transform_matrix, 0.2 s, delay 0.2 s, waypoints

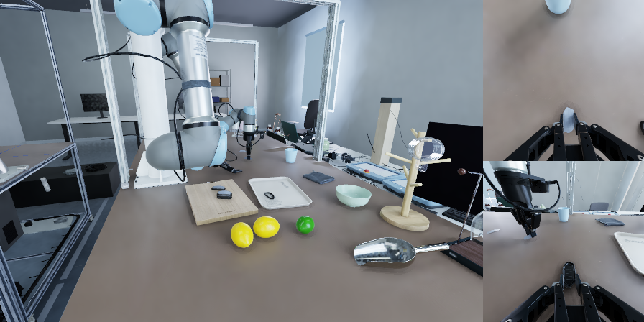R 383 -65 16, 81 12 -57, 14 -99 -1, 29. L 537 103 33, 0 0 -100, -39 -92 0, 25. Camera 49 -1247 464, 29 91 -31, 95 -31 0
right matrix: 0.567 0.143 0.811 0.383 0.074 -0.990 0.122 -0.065 0.820 -0.009 -0.572 0.016; gripper: 0.029
left matrix: 0.920 -0.392 0.000 0.537 -0.392 -0.920 0.005 0.103 -0.002 -0.004 -1.000 0.033; gripper: 0.025

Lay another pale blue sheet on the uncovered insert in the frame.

right matrix: 0.564 0.156 0.811 0.383 0.087 -0.988 0.129 -0.066 0.821 -0.002 -0.571 0.015; gripper: 0.000
left matrix: 1.000 0.017 0.002 0.455 0.017 -1.000 0.001 -0.002 0.002 -0.001 -1.000 0.040; gripper: 0.000
